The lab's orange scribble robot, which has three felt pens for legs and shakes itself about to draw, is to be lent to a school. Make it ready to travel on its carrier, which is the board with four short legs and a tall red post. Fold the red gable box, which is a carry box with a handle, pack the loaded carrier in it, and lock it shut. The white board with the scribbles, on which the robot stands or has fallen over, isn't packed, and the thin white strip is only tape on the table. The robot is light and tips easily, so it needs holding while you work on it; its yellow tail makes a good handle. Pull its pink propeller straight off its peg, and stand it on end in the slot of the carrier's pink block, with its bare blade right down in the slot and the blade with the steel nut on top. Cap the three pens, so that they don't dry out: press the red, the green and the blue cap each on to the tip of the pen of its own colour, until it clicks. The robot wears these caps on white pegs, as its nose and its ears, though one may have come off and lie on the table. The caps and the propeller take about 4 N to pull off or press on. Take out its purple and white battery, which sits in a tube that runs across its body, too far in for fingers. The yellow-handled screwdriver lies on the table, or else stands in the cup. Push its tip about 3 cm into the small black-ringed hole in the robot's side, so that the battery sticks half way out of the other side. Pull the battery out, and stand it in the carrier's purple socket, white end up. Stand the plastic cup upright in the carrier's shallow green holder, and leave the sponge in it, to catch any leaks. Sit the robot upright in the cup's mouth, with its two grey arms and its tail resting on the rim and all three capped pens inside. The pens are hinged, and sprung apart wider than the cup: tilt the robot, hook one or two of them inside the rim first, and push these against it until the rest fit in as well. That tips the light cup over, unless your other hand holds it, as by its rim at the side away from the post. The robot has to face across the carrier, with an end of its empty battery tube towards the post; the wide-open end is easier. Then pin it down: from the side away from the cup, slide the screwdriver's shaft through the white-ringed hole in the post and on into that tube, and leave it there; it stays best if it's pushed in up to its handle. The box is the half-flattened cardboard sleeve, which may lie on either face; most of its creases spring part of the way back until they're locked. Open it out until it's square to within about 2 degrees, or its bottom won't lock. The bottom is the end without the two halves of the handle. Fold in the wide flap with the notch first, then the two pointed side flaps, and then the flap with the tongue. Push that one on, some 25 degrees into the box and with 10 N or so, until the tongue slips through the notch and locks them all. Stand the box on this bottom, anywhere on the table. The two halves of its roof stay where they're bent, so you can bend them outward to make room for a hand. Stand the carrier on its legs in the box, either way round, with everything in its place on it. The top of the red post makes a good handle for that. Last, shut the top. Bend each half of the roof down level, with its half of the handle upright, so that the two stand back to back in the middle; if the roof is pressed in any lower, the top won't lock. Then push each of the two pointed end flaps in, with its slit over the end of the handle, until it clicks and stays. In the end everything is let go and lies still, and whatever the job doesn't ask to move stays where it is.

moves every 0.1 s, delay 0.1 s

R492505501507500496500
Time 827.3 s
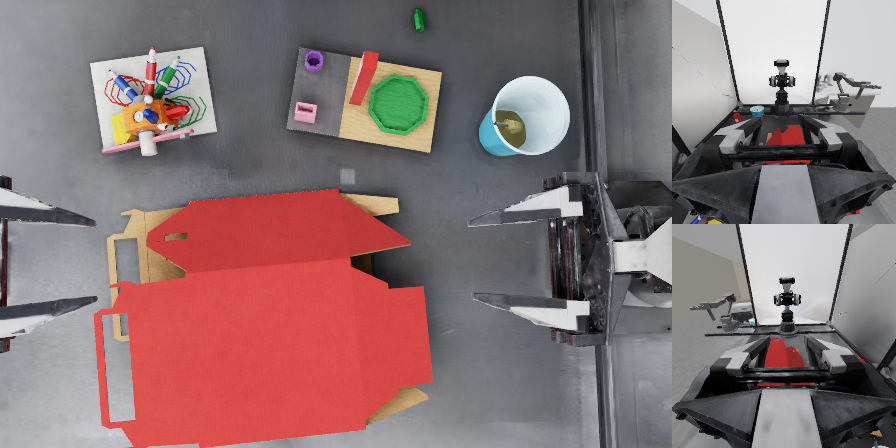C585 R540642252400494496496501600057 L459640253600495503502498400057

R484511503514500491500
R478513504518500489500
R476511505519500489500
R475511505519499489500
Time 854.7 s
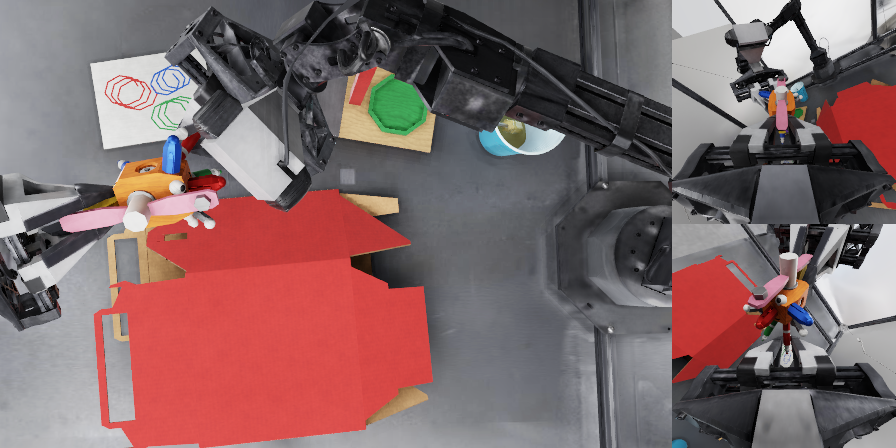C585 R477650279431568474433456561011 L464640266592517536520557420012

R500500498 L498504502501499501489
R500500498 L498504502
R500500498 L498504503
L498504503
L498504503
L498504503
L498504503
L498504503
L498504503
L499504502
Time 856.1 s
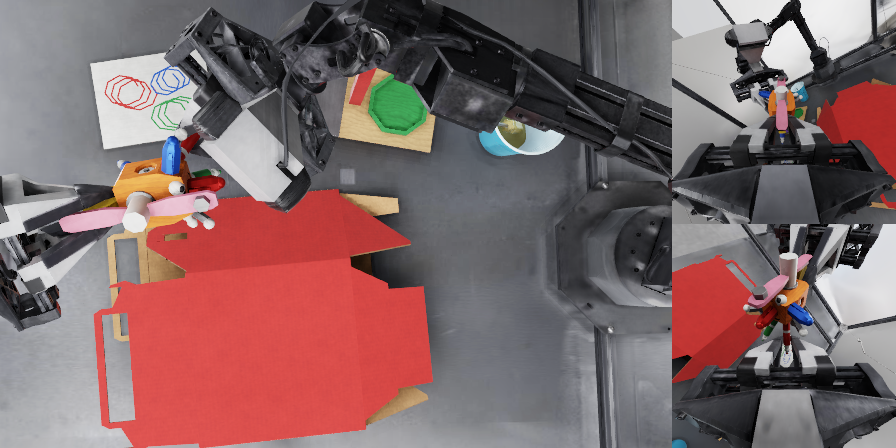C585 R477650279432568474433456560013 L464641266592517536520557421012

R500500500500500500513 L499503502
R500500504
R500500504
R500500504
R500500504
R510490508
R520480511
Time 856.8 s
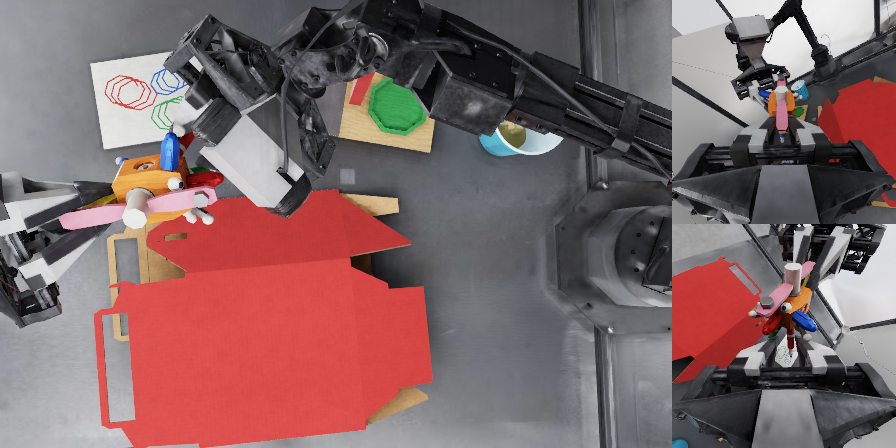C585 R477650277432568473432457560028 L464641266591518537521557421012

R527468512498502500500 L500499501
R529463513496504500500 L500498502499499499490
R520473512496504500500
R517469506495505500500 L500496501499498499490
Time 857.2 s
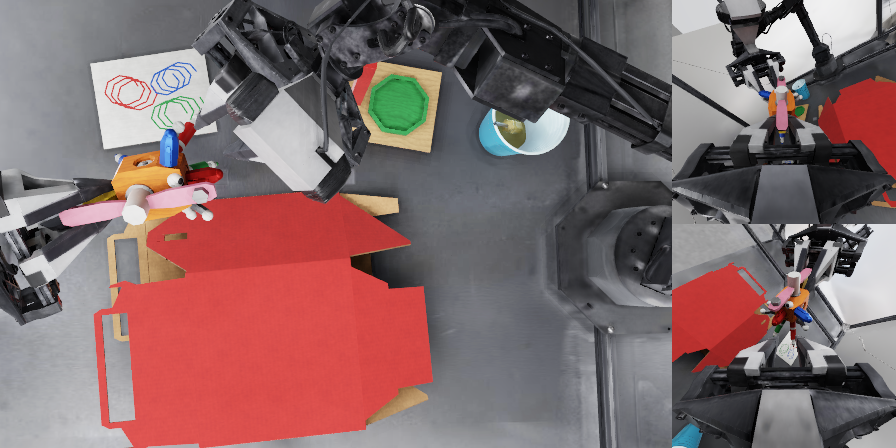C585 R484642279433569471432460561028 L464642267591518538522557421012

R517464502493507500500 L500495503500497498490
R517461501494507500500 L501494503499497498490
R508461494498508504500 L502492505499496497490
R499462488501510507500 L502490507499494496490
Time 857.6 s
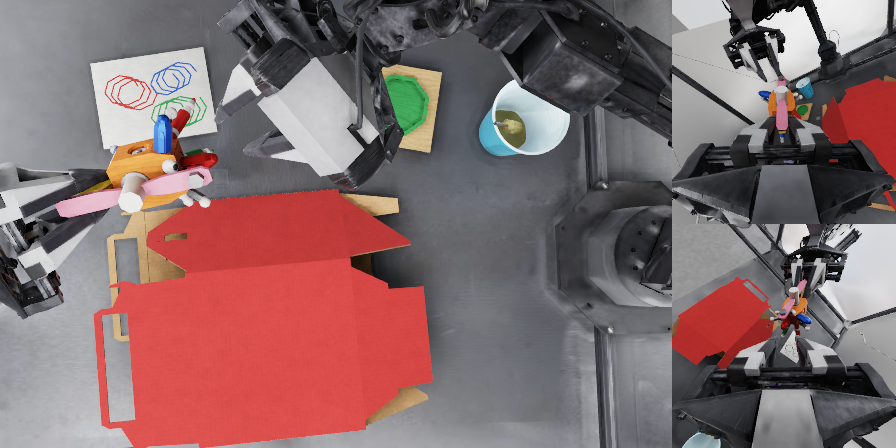C585 R489632278433567470436466569028 L463641270589517542526557422012

R495469487502509507500 L503488506500494496490
R484478485505506510500 L503487506500494496490
R477485490507506511500 L503486505500495495490
R476490492507506511500 L502487506499495495490
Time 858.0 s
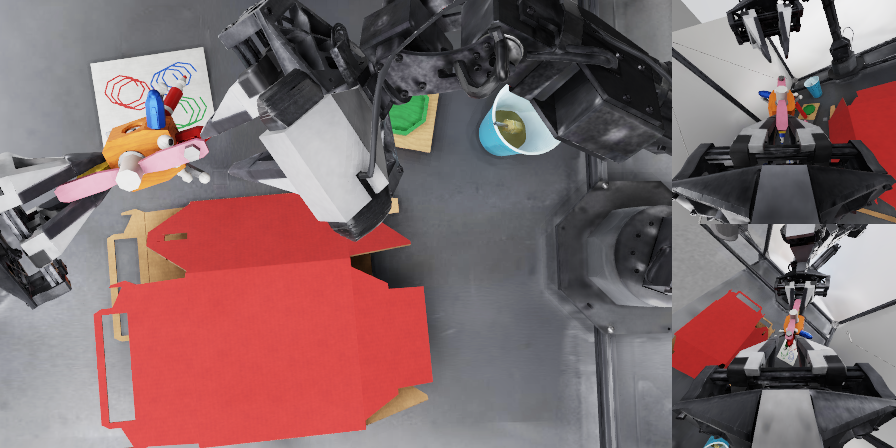C585 R486623272424562478445459573028 L463640273585515550535555424012

R481498501505504507506 L503488504499496496490
R484504510503503504506 L503489502500497497490
R486507515501503502500 L503490502500498497490
R487507516501503502500 L503490500500499497490
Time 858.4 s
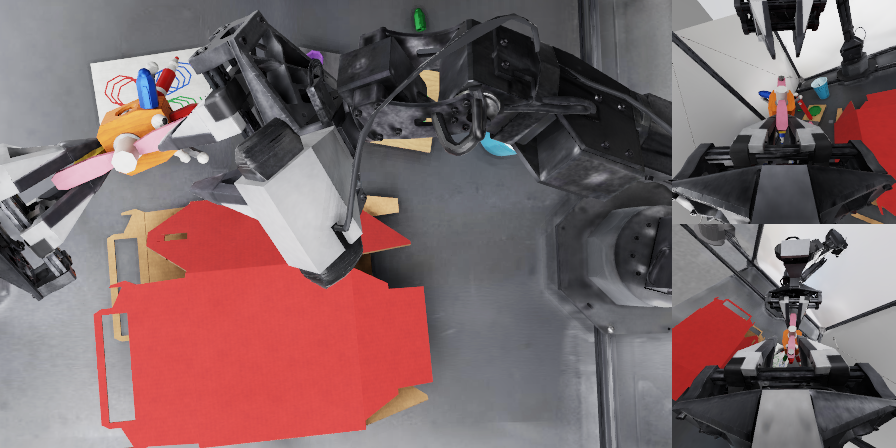C585 R480622269419556483451451572033 L462638276583513555541554426012

R490504516501503502500 L503491500
R491502515501503502500 L503491500500499498490
R491502514501503502500 L503491501499498497490
R491501515501503502500 L503491501499498497490
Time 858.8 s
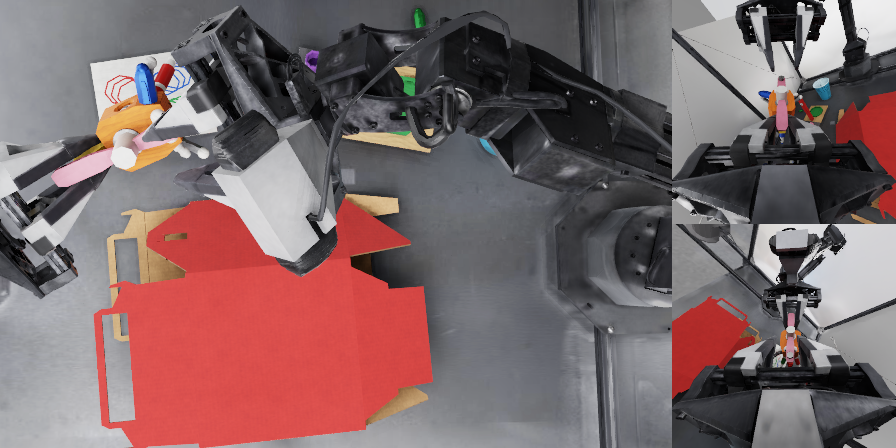C585 R476624271418555484452450572033 L463637277582512556542554427012

R491502515501503502500 L502492500
R494501513501503501500 L503492499
R496500511 L503493498
R498500511 L503493498
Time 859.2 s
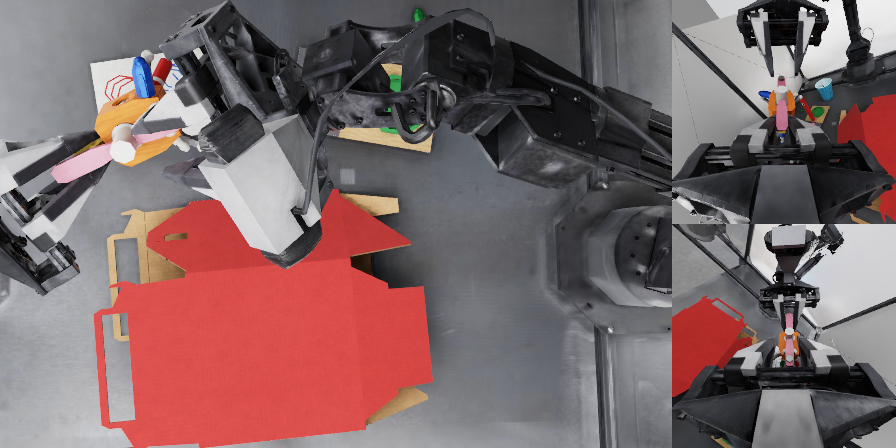C585 R474624273417554485454449572033 L463637277581512557544553427012

R498500510 L502492498
R498500510 L503492498
R498499510 L503494498
R498500510 L502493498
R499501510 L502493498
R499500508 L502493498
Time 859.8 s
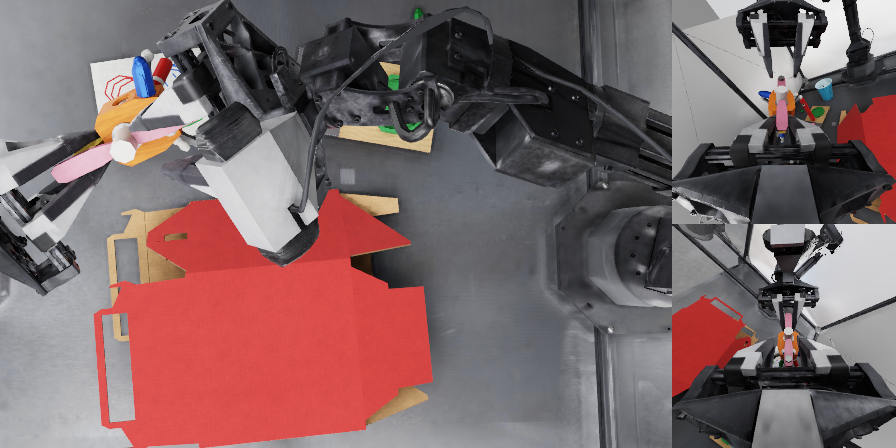C585 R474624273417554486454449572033 L463637277581511557544553428012

R499499505 L502493498
R499500504 L502493498
R500499503 L502494498
R500499503 L502497498
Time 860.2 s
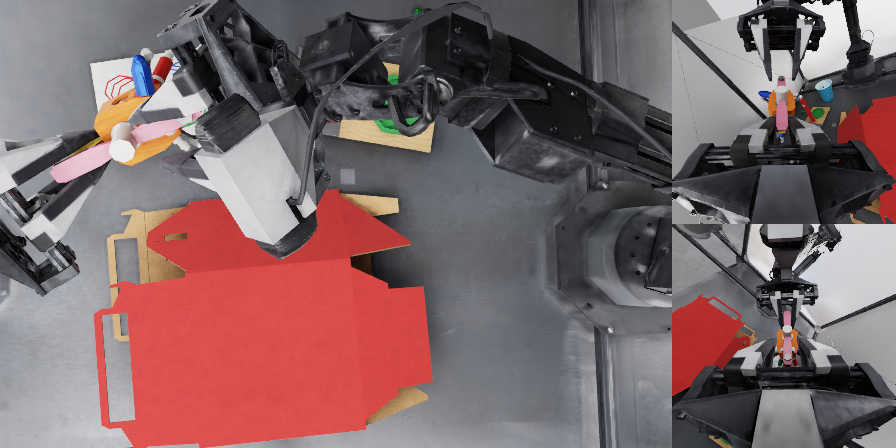C585 R474624274417554487455448573033 L463635277581511557544553427012

R500499502 L501499499
R500499503
R500499503
R500499503
R500499503 L501500498
R500499502
R500499502
R500499502
hold
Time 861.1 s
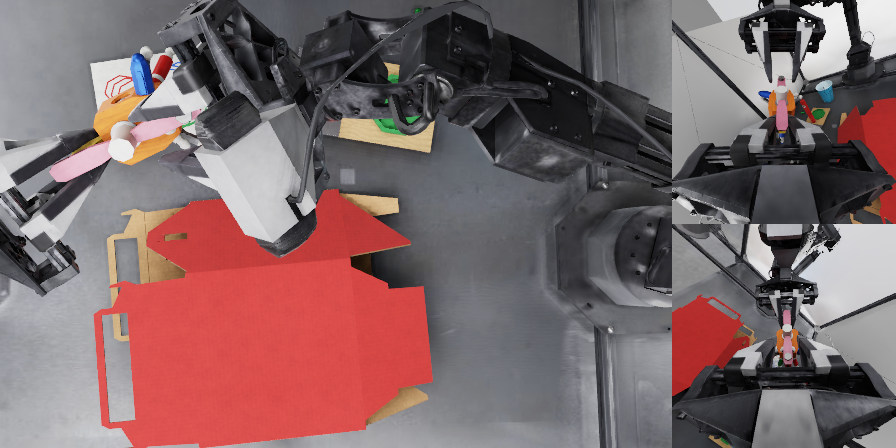C585 R474624275417554487455448573033 L463635277581510557545552428012

hold
hold
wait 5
R494504499
R490506499
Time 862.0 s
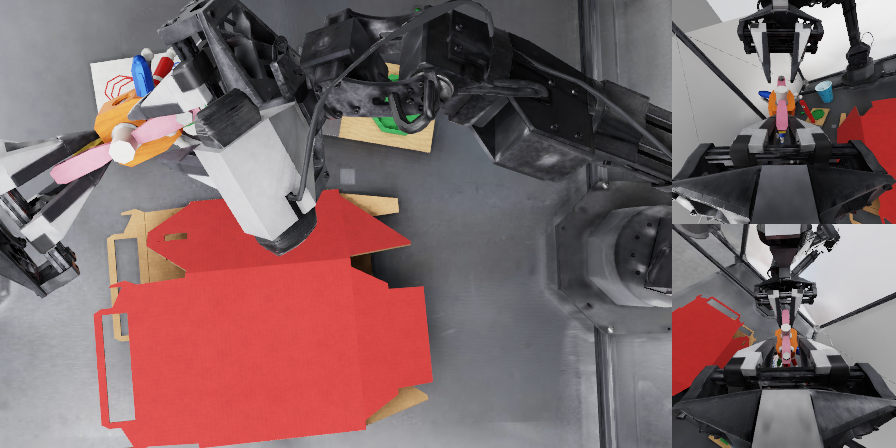C585 R474624275417554487455448573033 L463635277581510557545552427012

R488508498
R492504497
R493503495500499501500
R492502494
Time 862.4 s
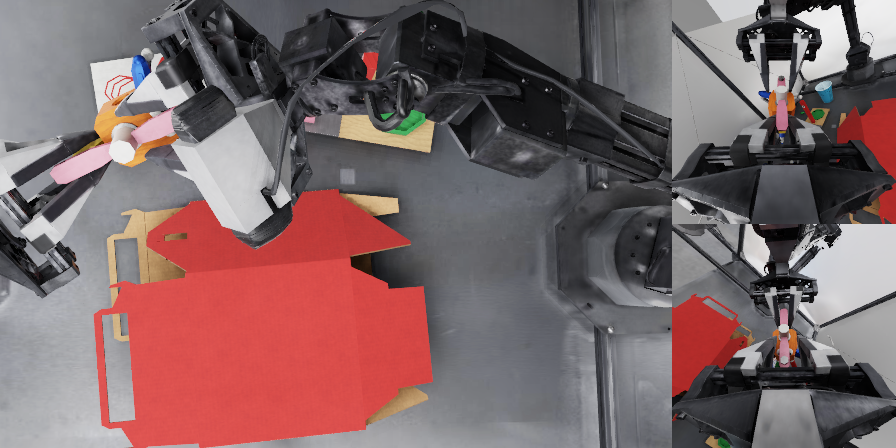C585 R471627276417554488456449574033 L463635277581510557545552427012

R491502494
R491503493
R492503492
R493503493
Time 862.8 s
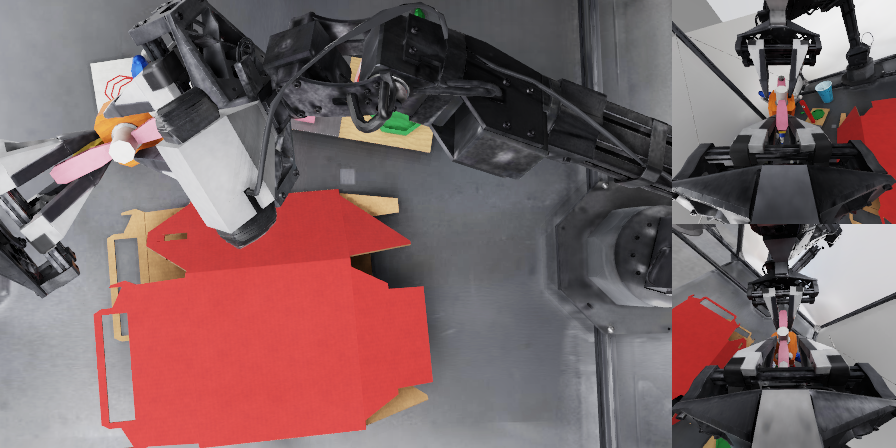C585 R468628276417554488456449574033 L463635277581510557545552427012

R496500494
R498498495
R499498495
R499499495
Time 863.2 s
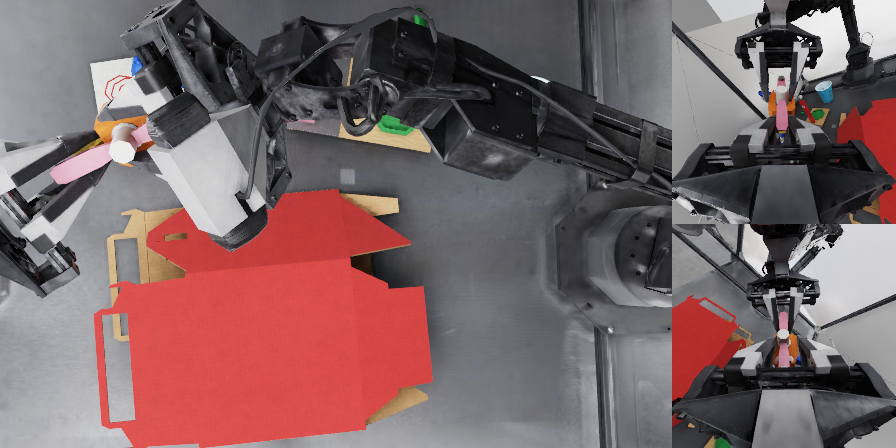C585 R467629276417554488456449574033 L463635277581510557545552427012

R499500495
R499499495
R500499495
R500499495
R500499496
R500500496
R500499496
R500499496
R500499497
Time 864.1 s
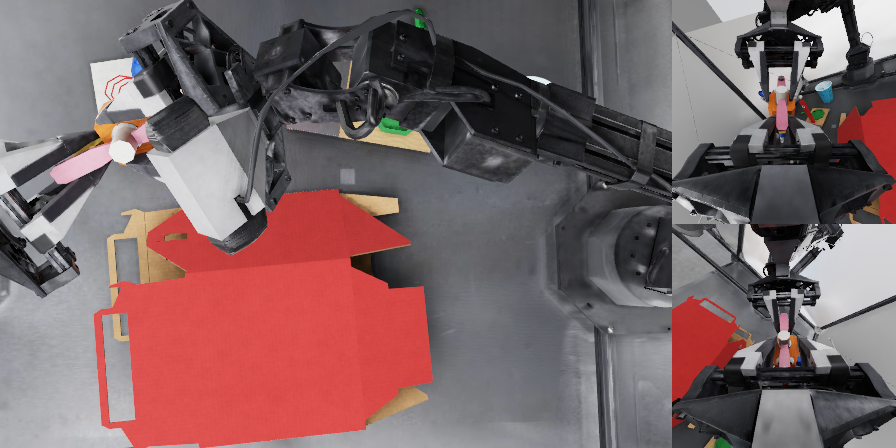C585 R467629275417554487456448573033 L463635277581510557545552427012

hold
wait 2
R501499497500499500500
R501498494500498500500
R501498495
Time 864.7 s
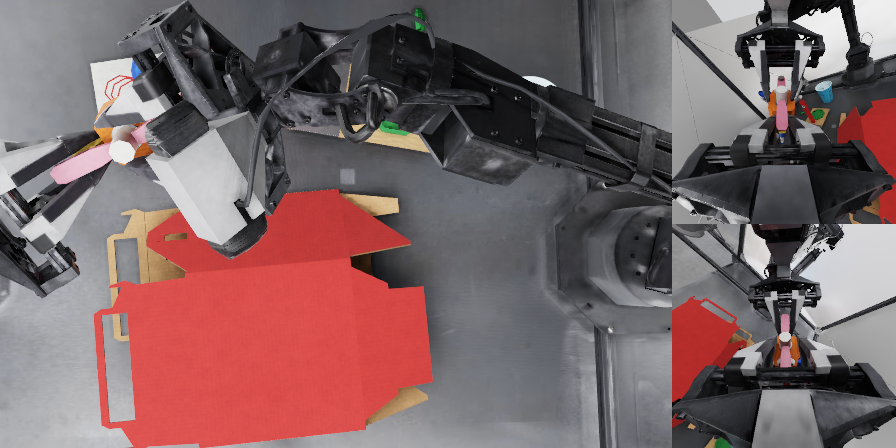C585 R467629274417554487455448573033 L463635277581510557545552427012

R501498496
R501498498
R501498500
R501498499
R501498499
R501498500
R501498499
R501498499
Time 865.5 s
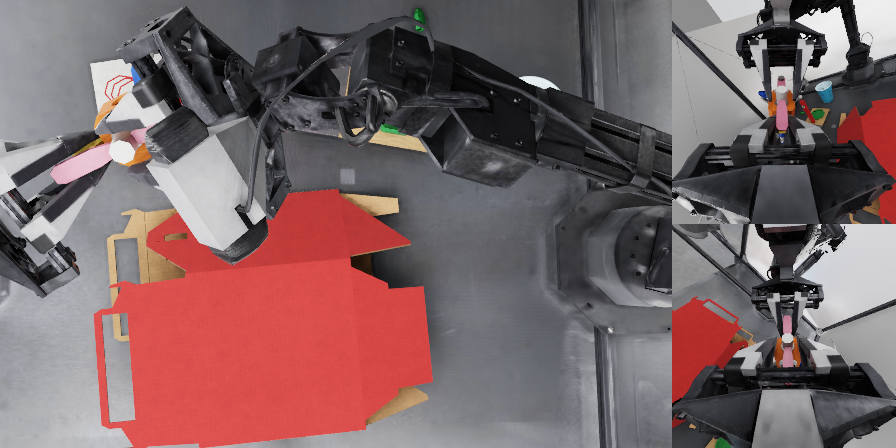C585 R467629273417554486454449573033 L463635277581510557545552427012

R501498499
R501498500
R501498500
R501498500
R501498500
R501497499
R500498499
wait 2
R501498500
hold
R501499500500500501466
R501498500500500501466
R500499501500500500481
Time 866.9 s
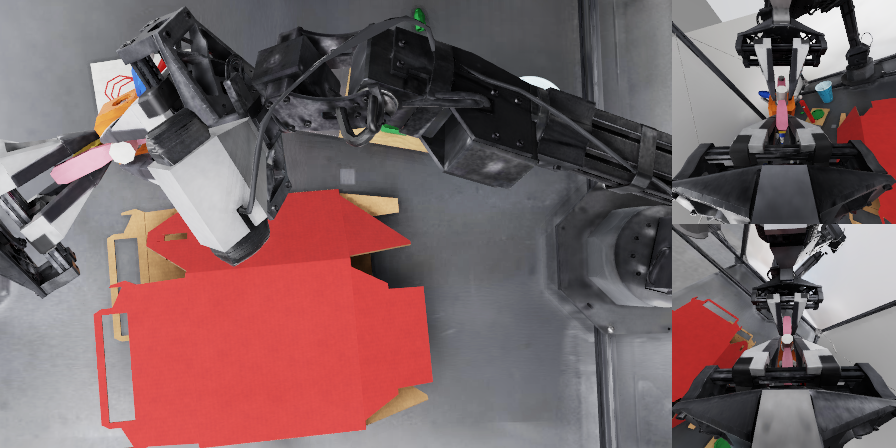C585 R467628273417553485454448572018 L463635277582510557544552427012

R501500501500500500483
R501500501500500500483
R501500501500500500483
R501491495
R502483490
R505485490502500498490 L494504506500497501490
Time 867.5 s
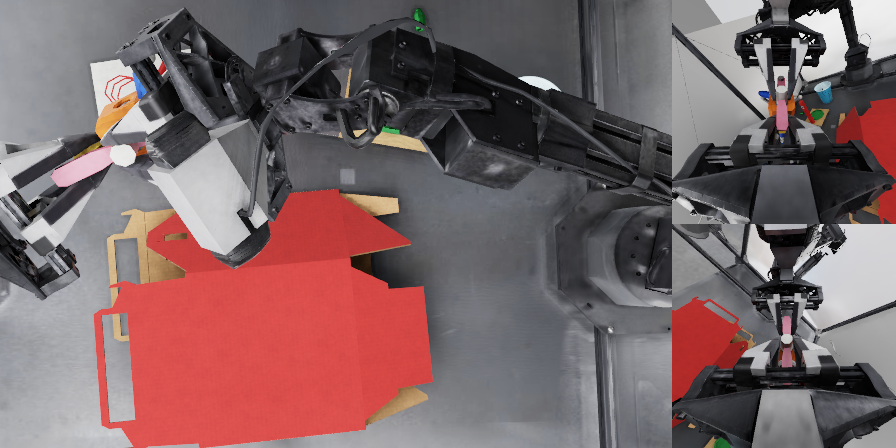C585 R467628272417554485454448572018 L463634276582510556544553427012

R508490493504498495490 L488510512499495502490
R514507503507497490490 L477516519498491504490
R518523513510497486490 L471518522497490504490
R520533519512496484490 L471518519497492505490
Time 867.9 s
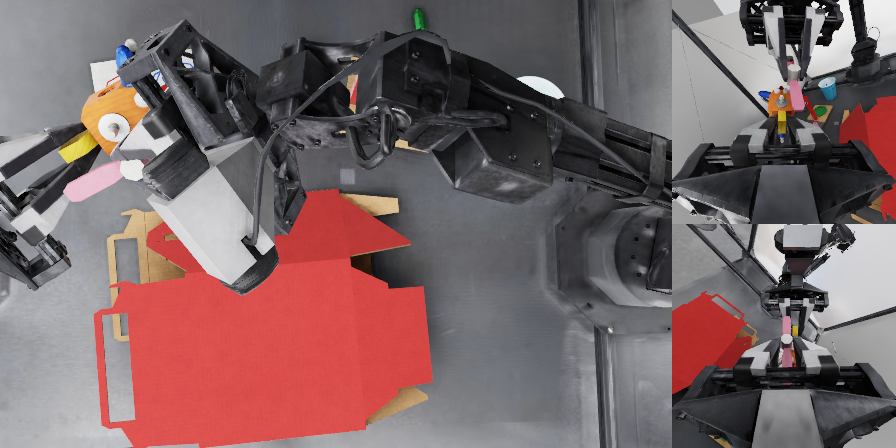C585 R470627270422561486447448567017 L459637280578512561547552429012

R521536522512496483490 L474515515496493504490
R521539524512497481490 L479512510495495504490
R521543524512497480490 L483510505495497503490
R520546524512496480490 L488506501494499503490
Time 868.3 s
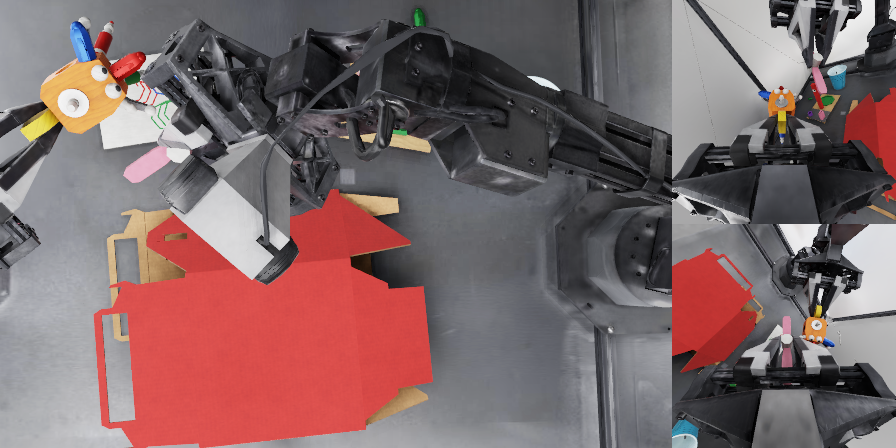C585 R478635275435576492434449555017 L450640284573518566551549430012

R520547523512496480490 L491504498493501503490
R521549524512497479490 L496499493493503503490
R522549523513497479490 L499494491493504502490
R523548523513496479490 L503490487492506501490
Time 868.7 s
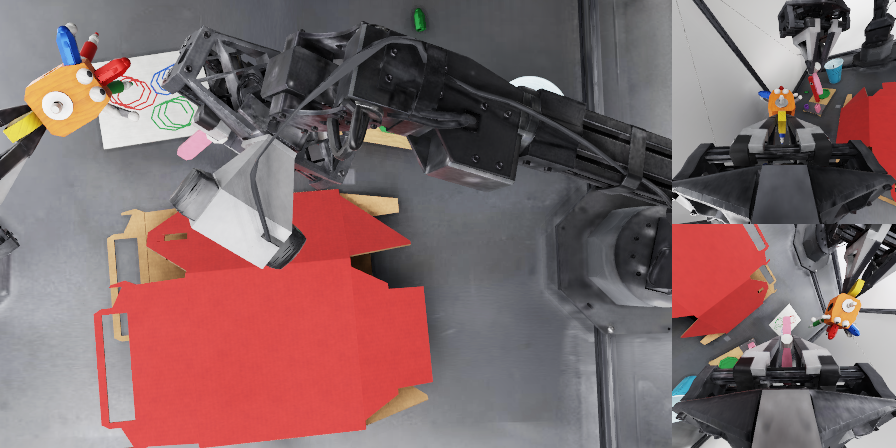C585 R484647282452588502421456544017 L447641283573526563549545425012

R522548522512496479490 L506488483492508501490
R522548521512496479490 L509486479491510501490
R523548520512495479490 L511485477492511502490
R523547518513495479490 L514484476492512502490
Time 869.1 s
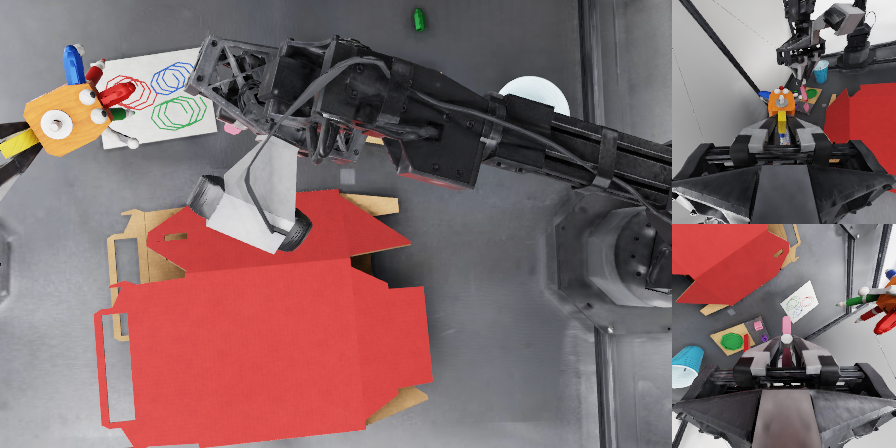C585 R492659289471595514411468533017 L448638278577534554542538417012

R523546518513495479490 L517483474492512502490
R522544517512495480490 L519484475492512501490
R520538515510496482490 L518485477493511501490
R518533513509497485490 L516487482495509500490
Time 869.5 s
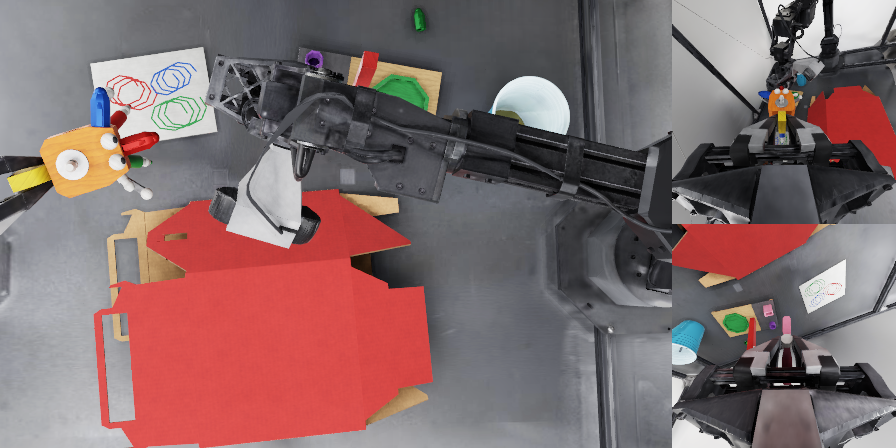C585 R498671295489596527405482524017 L453633270582541539528531409012

R513524509505498489490 L511491489497505500490
R511522507504498491490 L510492492498504500490
R511521507504498491490 L511492492498505500490
R511521507505498490490 L511492493498505499490
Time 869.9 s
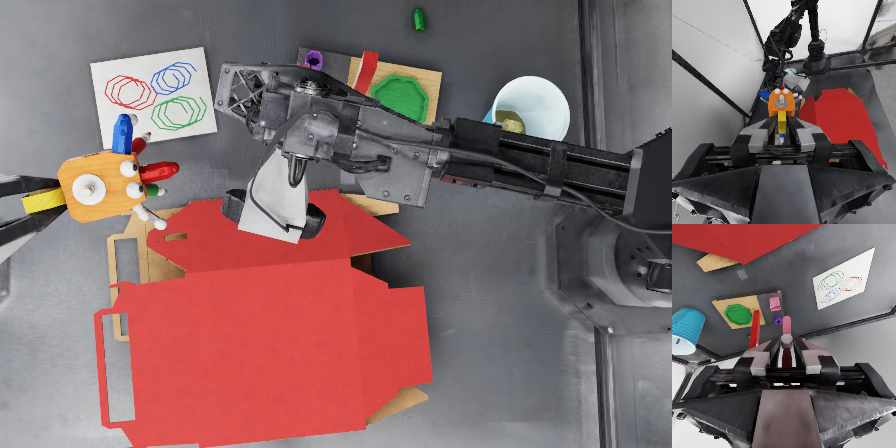C585 R501676298497594533403490522017 L457630266584543532521527406012

R509520506504498491490 L509492494498504499490
R509519505503498492490 L509493494498503499490
R509518505503498492490 L508494494499503499490
R510517506503499492490 L508494495499503499490
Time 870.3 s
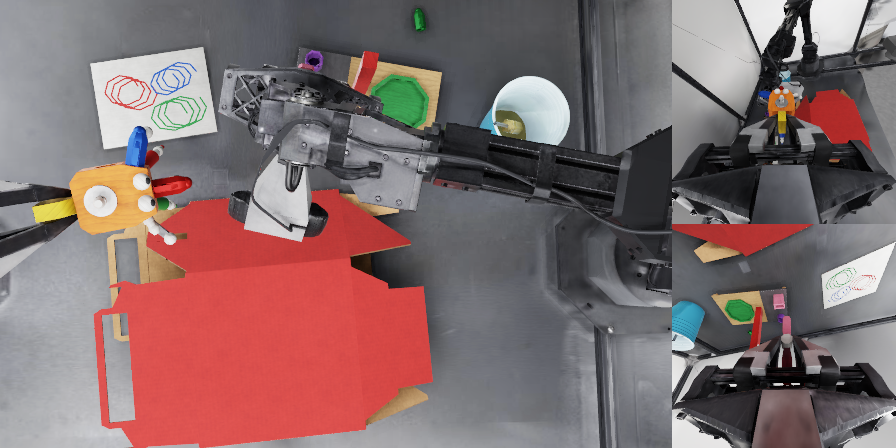C585 R503679299502593537402494520017 L459629264585544527517525405012

R509517505504498492490 L508493495499504499490
R508515504503499493490 L507494497
R506513502501499495490 L505495498
R506511502501500496490 L504496499
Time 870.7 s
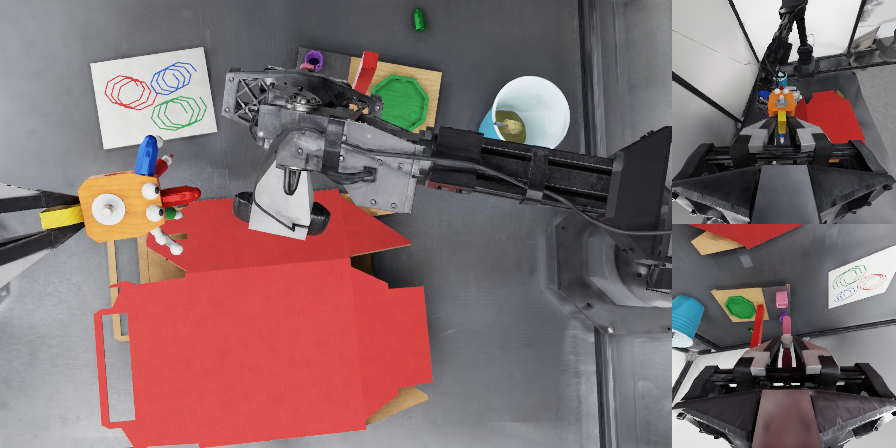C585 R504681300505592540402497518017 L461628262586545524515524404012

R506511502501500496490 L503496499
R505510502501500496490 L503497499
R505510502501499496490 L503496499
R505509502501500496490 L503496499
R505509502500500496490 L503496499
R505509502500500496490 L503497499
R505509502501500496490 L503497499
R505509502501500496490 L502498499
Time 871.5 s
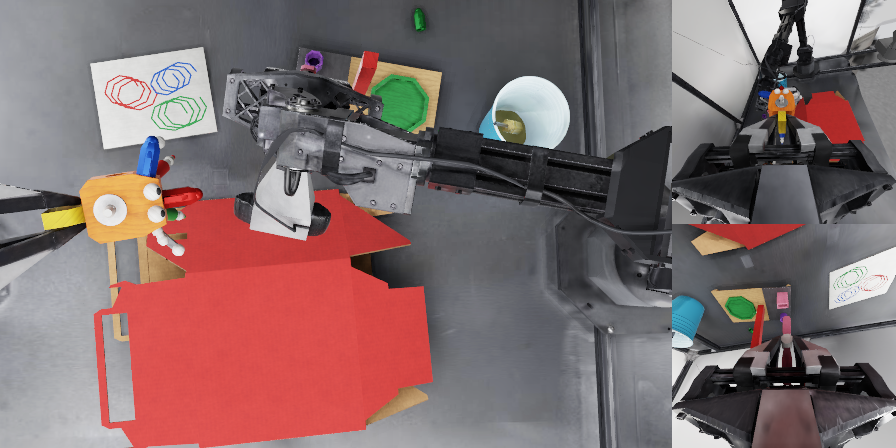C585 R504682300505592540402497518017 L461628262586545524514524404012

R505509502501500496490
R505509502501500496490
R505509502501500496490
R505508502501500496490
R505509502500500496490
R504509502500500496490
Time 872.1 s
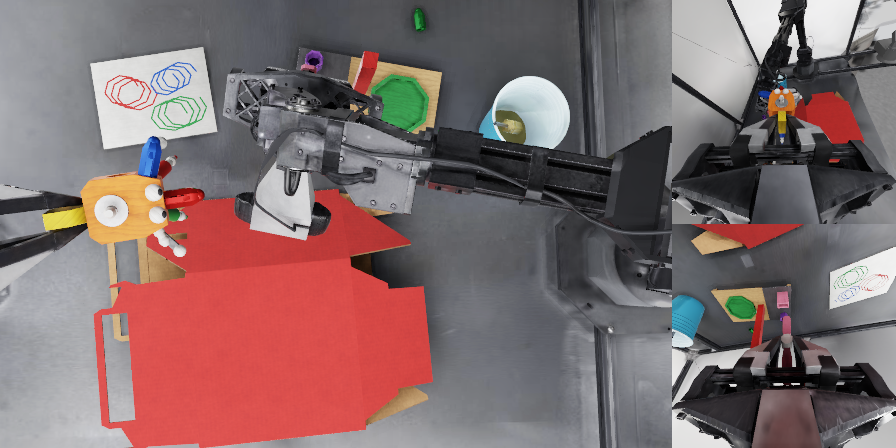C585 R504682300505592540402498518017 L461627262587544524514524404012

R504508502501500496490
R504508502501499497490
R503507503501499497490
R504508502501500496490
R505508502501500497490
R504508502501500497490
R504507502501500497490
R505507502501500496490
R505507502501500496490
R504512501501500496490
R504515501501500496490
R505518500501500496490
R505519500501501496490
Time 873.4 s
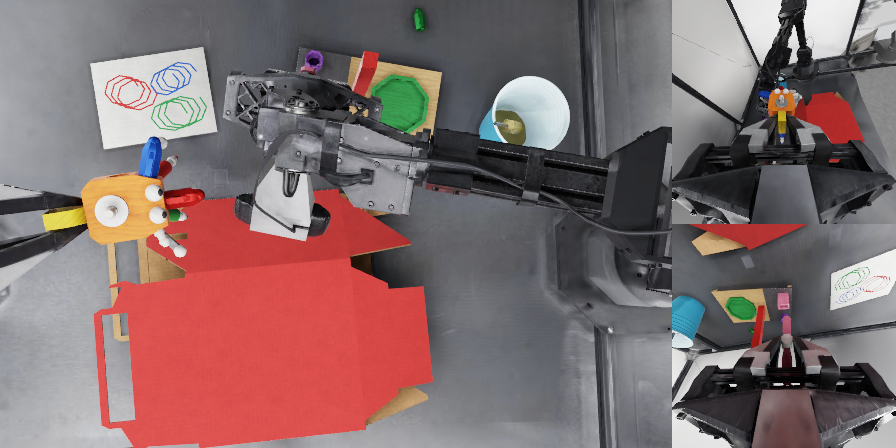C585 R504683300506592540402498518017 L461627262587544524514524404012

R505518500501501496490
R506519500501500496490
R506519500501500496490
R506515501500500496490
